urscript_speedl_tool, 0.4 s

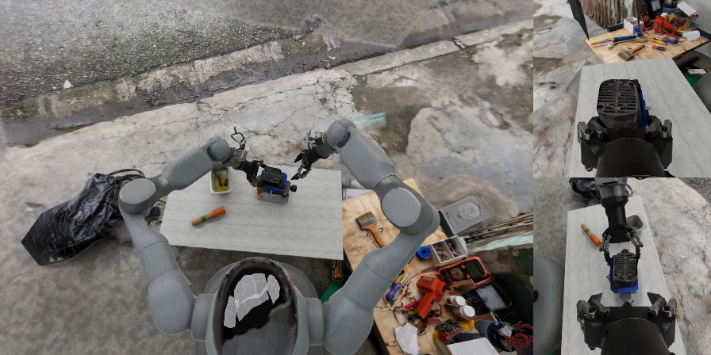R 127 1041 476, -46 89 -5, 20 16 97, 88. L 22 1157 484, 68 72 -12, -20 3 -98, 81. Camera 1553, 1 92 39, 100 -1 0

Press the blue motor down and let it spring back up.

speedl(in_tool([0.000, 0.000, 0.000, 0.00, 0.00, 0.00]), a=5) # right
rq_move(23) # right
speedl(in_tool([0.037, 0.000, -0.041, 0.00, 0.00, 0.00]), a=5) # left
rq_move(150) # left
